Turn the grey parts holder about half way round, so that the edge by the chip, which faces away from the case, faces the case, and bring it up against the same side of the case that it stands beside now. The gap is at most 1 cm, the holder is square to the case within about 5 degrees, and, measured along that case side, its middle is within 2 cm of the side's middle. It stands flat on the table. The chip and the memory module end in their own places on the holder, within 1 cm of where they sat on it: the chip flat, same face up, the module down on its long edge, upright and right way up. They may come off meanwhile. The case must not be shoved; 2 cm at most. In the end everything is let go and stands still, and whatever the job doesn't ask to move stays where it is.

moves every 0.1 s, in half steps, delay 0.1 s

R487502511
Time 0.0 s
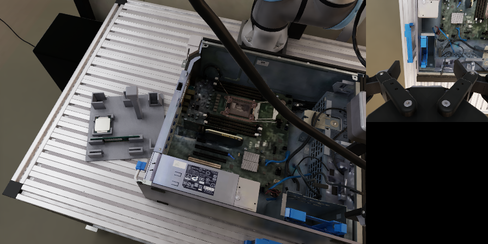C563 R557596272494600499526503597088

R473504520
R447508541
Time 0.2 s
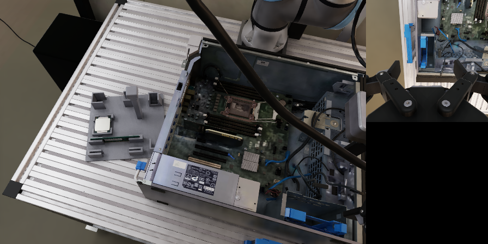C563 R556597273494600499526502597088

R434510552500498500500
R413514570499494498500
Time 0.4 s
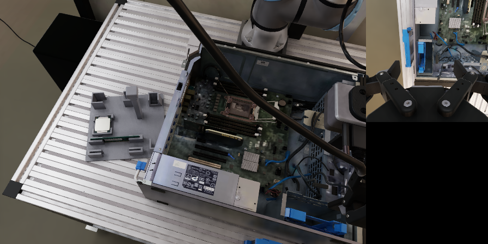C563 R551598276494600499526502597088

R404516576499490498500
R398522582499488498500
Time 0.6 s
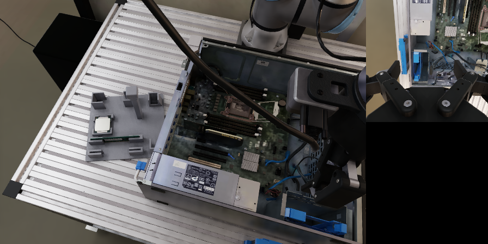C563 R541600285495600499523502597088

R399524580501486497500
R400528581501486497500
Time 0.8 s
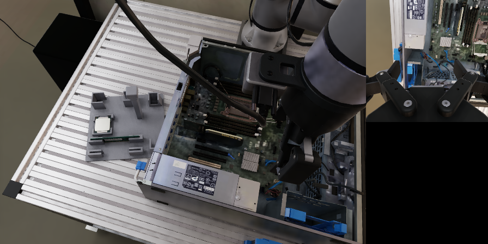C563 R534601290495600499519502598088

R399528580501484497500
R400532581499484498500
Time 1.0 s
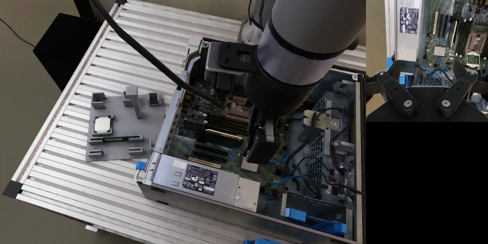C563 R523605300497600499514501599088

R401534579501482497500
R401538579501484497500
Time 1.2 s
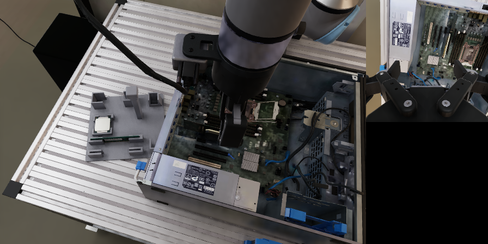C563 R516607305497600499509501600088

R403538578501484497500
R403542578499486498500
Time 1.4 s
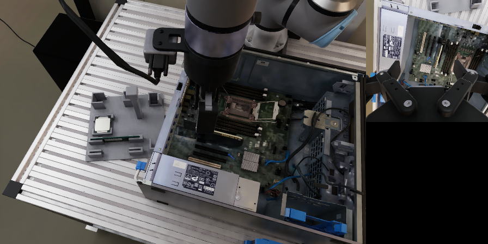C563 R507611312498600500504500600088

R403546578499486498500
R404552576501488497500
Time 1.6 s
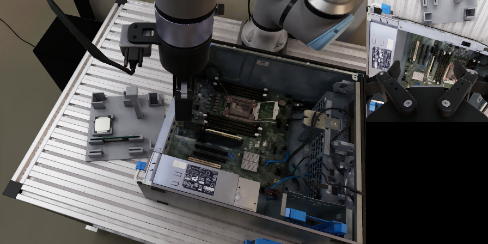C563 R496616321499600500498500600088

R406554575501490497500
R409562572
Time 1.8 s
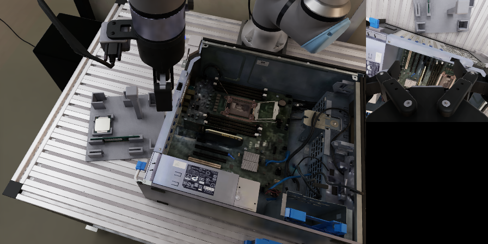C563 R489619326500600500496500600088

R411568571
R423570562
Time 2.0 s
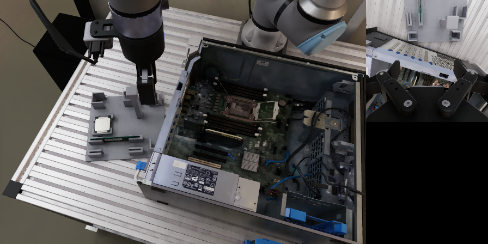C563 R481625333500600500494500600088

R433566555
R451558539
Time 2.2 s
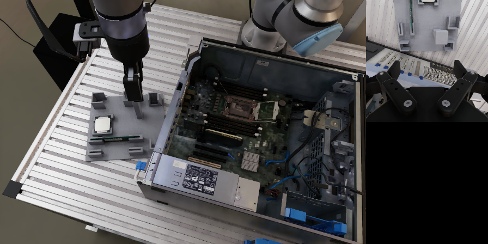C563 R473633339500600500494500600088

R462552531
R479538518
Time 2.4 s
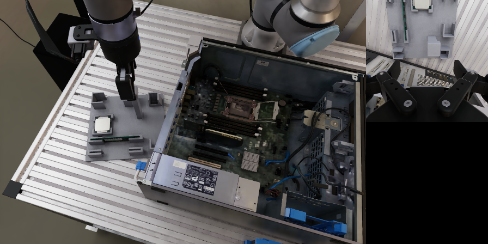C563 R469637342500600500494500600088

R485528512
R493512505
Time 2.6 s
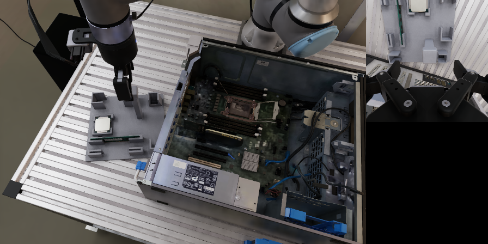C563 R468640343500600500494500600088

R497506503
hold
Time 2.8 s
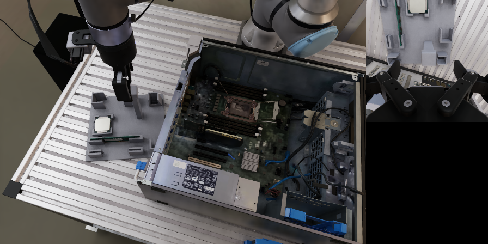C563 R467641344500600500494500600088

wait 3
R501510502
R503522503
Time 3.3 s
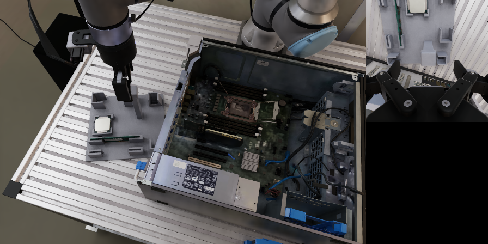C563 R467641344500600500494500600088

R503538503500500500486
R501546502500500500486
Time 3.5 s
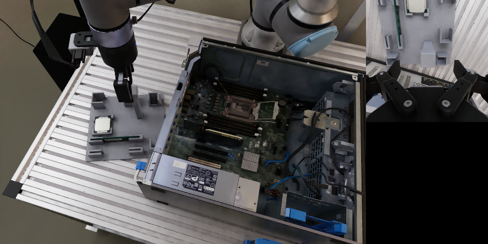C563 R468644344500600500494500600087

R500546500500500500473
R500540500500500500486
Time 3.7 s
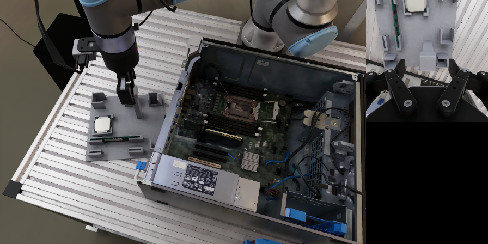C563 R467648344500600500494500600073

R500528500500500500475
R500522500500500500487
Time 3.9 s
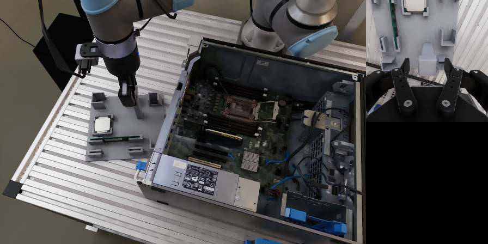C563 R468651344500600500494500600060

R500510500500500500460
R500506500500500500460
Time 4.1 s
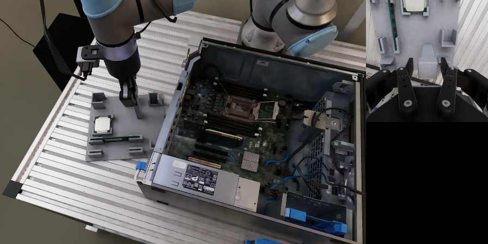C563 R468653344500600500494500600047

R500500500500500500460
R500500500500500500470
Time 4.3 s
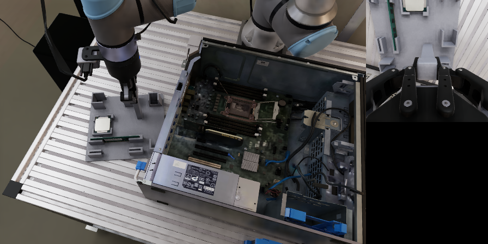C563 R468653344500600500494500600028

R500500500500500500472
R500502500500500500472
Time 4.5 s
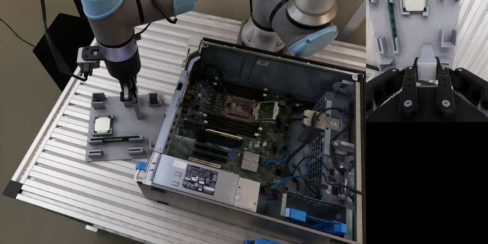C563 R468653344500600500494500600028

R500502500500500500472
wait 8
R496488501
R492476501
R478468504500492500490
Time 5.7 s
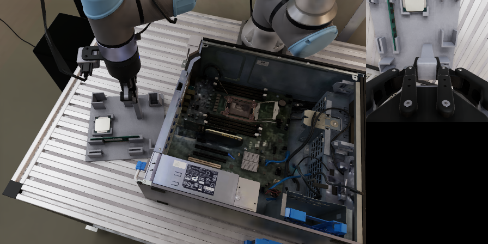C563 R467652345500600500494500600028

R467468504500482500490
R455480506500466500490
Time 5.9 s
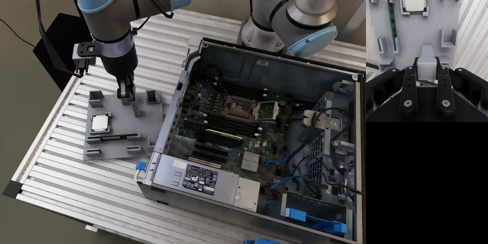C563 R465648345500600500489500599028

R453492505500454500490
R451500505500438500490
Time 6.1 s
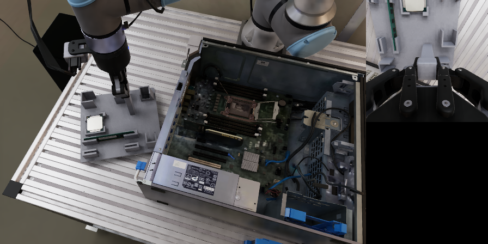C563 R462647345500600500480500598028

R453498505500428500490
R456498503500424500490
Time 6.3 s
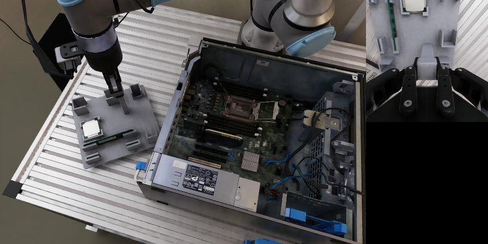C563 R457647346500600500461500592028

R458498503500424500490
R462500501500424500490
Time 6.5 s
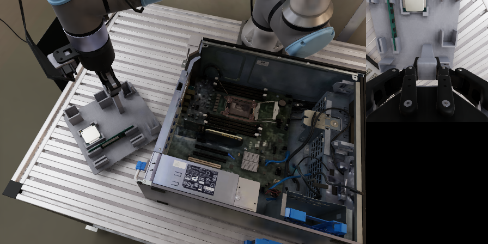C563 R453647346500600500439500580028

R462500501500422500490
R467500502500422500490
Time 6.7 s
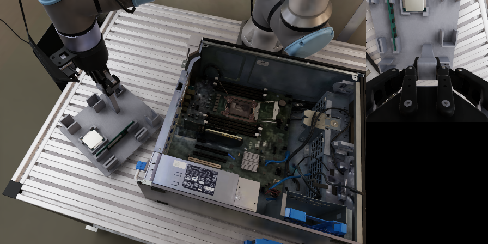C563 R449647346500600500418500557028

R467500502500424500490
R470500500500424500490
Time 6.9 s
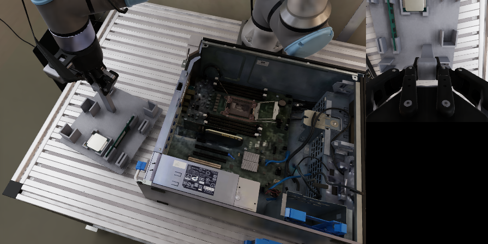C563 R447647346500600500409500541028

R471500498500424500490
R477498496500422500490
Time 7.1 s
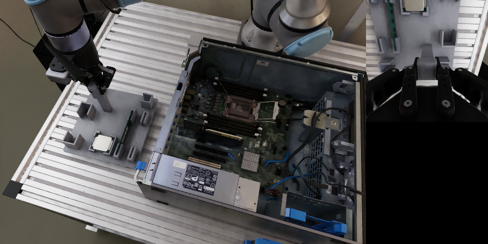C563 R444647346500600500402500518028

R480498497500424500490
R485500495500424500490
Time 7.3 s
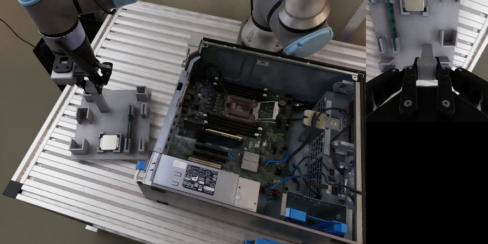C563 R442647346500600500401500487028

R489500493500424500490
R497500491500422500490
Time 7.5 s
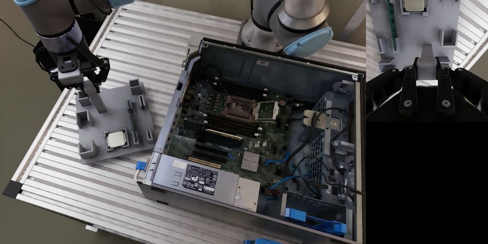C563 R441647346500600500407500464028

R502498489500422500490
R510500488500422500490
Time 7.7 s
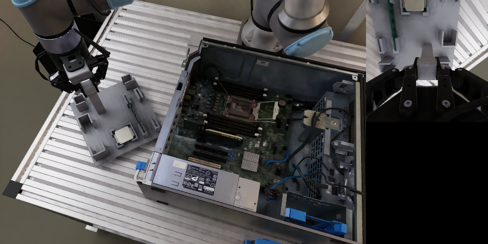C563 R441647345500600500415500447028

R516500486500424500490
R525502482500430500490
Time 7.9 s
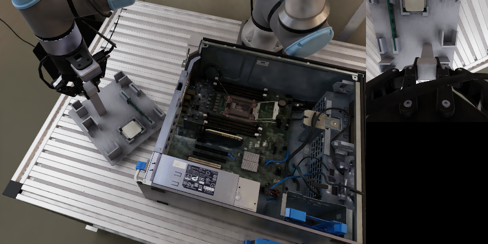C563 R442647344501600500431500428028

R529502481501438502490
R539504477501450502490
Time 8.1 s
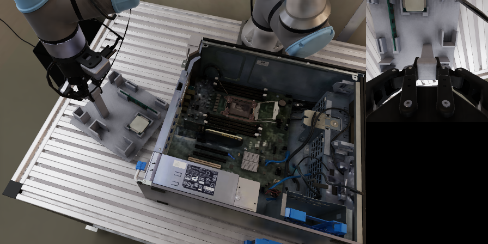C563 R444648342501600500448500415028

R545506477500458500490
R543506478500474500490
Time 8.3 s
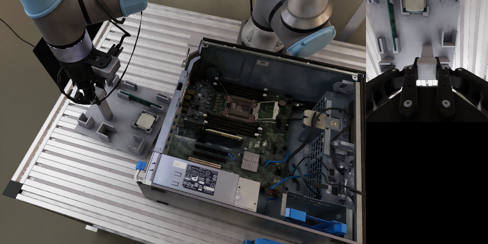C563 R449649340500600500465500406028

R536508482500482500490
R520506491499492503490
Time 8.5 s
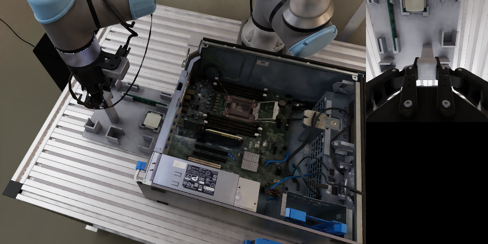C563 R452649339501600500470501405028

R508502497
hold
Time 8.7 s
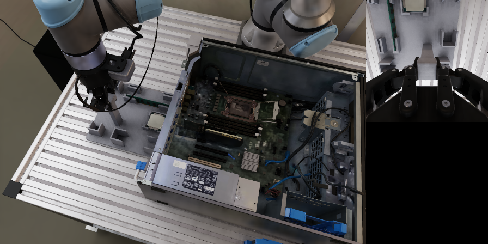C563 R454650338500600500473500404028

hold
hold
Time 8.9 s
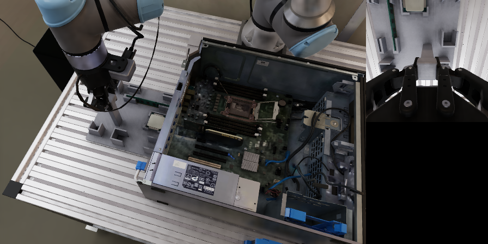C563 R454650338500600500473500404028

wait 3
R504502499
R508508497
R509512497
R509516497
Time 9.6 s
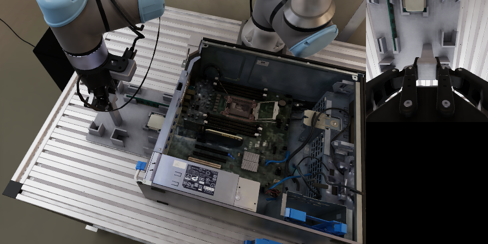C563 R454651338499600500472500404028

R508514497
R506514498
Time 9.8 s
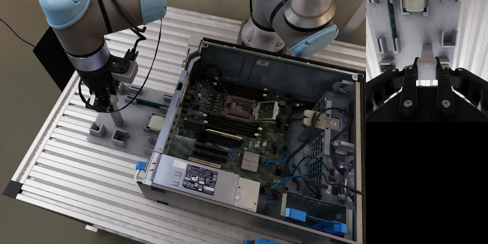C563 R455651338499600500472499404028

R504510499
R504508500
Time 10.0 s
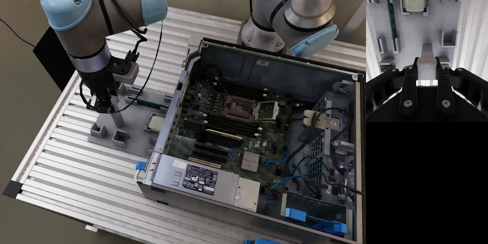C563 R455652337499600500472499404028

R504506500
R504504499
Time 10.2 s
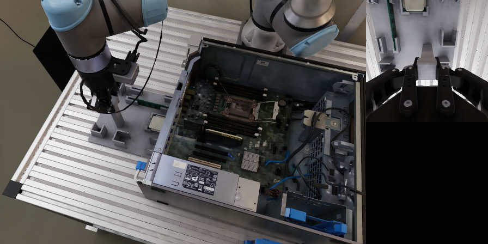C563 R455652338499600500472500404029

R502504499
R502504499
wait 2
R502502499502500499523
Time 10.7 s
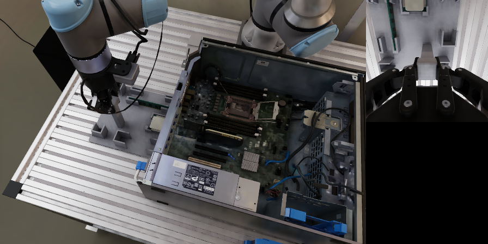C563 R455652337499600500472500404029

R500500500500500500523
R500468500500500500540
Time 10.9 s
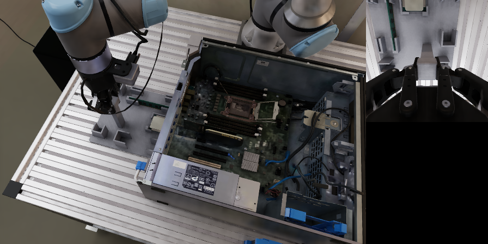C563 R455653337500600500472500404032

R498438501500500500534
R497398499500500500538
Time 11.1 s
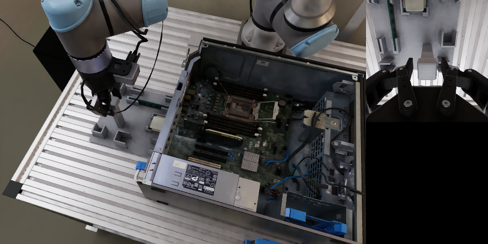C563 R456648337500600500473500404063

R497384499500500500524
R497416499498500501517
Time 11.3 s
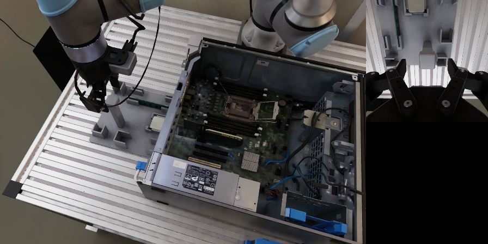C563 R455641337500600500473500404077

R498462501
hold
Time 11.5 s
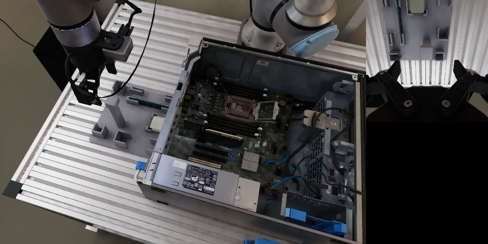C563 R455634337500600500473500404087

hold
hold
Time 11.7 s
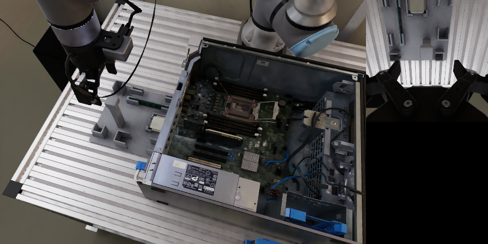C563 R455634337500600499473500404087

hold
hold
